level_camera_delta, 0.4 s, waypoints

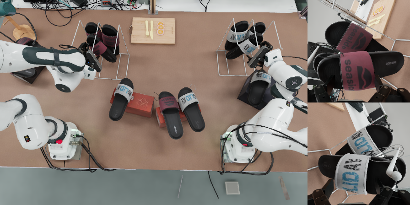R 607 906 656, -12 48 87, 36 -79 49, 85. L -352 904 645, 20 40 89, 33 83 -45, 84. Camera 1108, 0 95 33, 100 -1 0

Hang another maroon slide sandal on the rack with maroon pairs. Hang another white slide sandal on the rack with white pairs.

R504486392490500501501 L487484389477514503501
